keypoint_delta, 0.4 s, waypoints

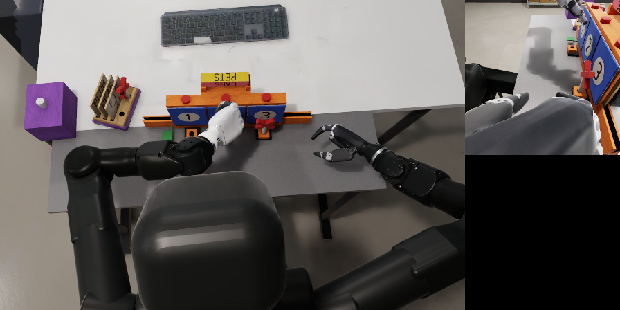R 198 979 338, -89 45 -9, -10 0 100, 34, tips -22 88 168, -23 141 175, -27 102 120, -46 104 116, -64 103 111. L -40 970 408, -23 77 60, 93 -2 38, 42, tips -6 86 166, -5 146 176, 7 100 122, 26 105 118, 44 108 116. Camera 1146, -2 95 31, 100 2 0

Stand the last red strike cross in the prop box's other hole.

R499498501500500494499500505t500501500i500499500r500500500l500500500 L590564486562503485540500529t500501500m500500500
